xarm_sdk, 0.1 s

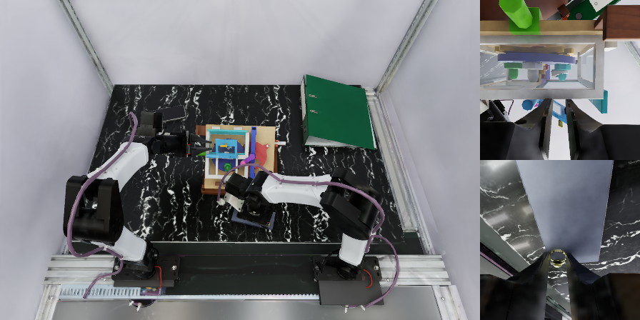R 145 -62 28, 1 3 -100, 94 -34 0, 20. L 345 125 181, 37 -73 -58, 82 -3 57, 16. Camera -178 10 968, 51 1 -86, 0 -100 -1
right.set_servo_cartesian([144.5, -62.4, 27.5, 179.9, -2.0, 70.1])
right.set_gripper_position(195)
left.set_servo_cartesian([344.7, 124.8, 181.3, 135.3, 36.0, 57.7])
left.set_gripper_position(155)

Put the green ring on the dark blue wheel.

right.set_servo_cartesian([144.5, -61.6, 29.2, 179.9, -2.0, 70.5])
right.set_gripper_position(139)
left.set_servo_cartesian([344.8, 124.9, 181.3, 135.3, 35.9, 57.7])
left.set_gripper_position(156)
